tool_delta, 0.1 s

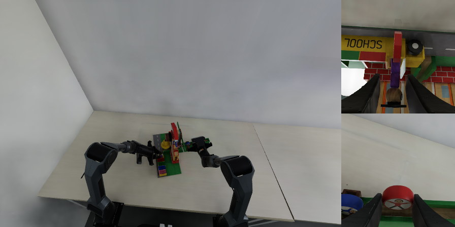R 210 817 516, -8 50 86, 97 -16 18, 33. L -52 849 427, 69 71 12, -18 0 98, 29. Camera 906, 2 72 69, 100 -3 0

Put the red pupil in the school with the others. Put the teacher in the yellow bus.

R497500500500500500467 L498501500500499500501
